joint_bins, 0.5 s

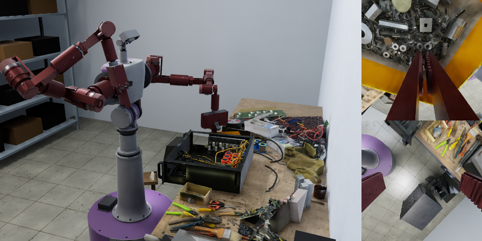R joints 80 26 -27 -108 125 113 2, 262 -470 413, 26 -1 -97, 64 -75 18, 92. L joints 5 66 2 -97 -85 87 -31, 476 189 29, 0 0 -100, -68 -74 0, 3. Camera 946 -1676 835, -32 88 -34, 94 34 0

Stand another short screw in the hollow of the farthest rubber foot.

128 128 128 128 128 128 128 253 120 129 108 127 121 117 140 0
